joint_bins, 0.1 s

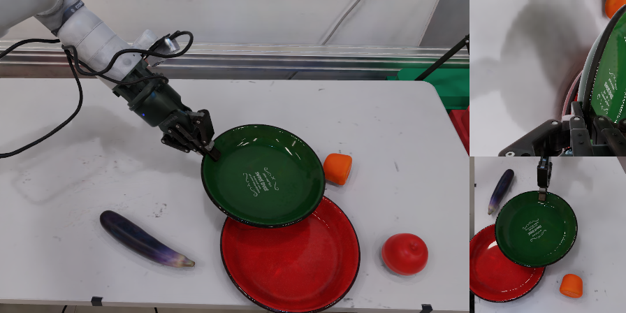R joints -148 -32 -8 -93 -49 -74 42, 493 58 109, 9 -70 -71, 11 -70 70, 8. Camera 141 -191 627, 55 31 -77, 48 -88 -1

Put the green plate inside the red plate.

126 122 129 126 131 129 126 0
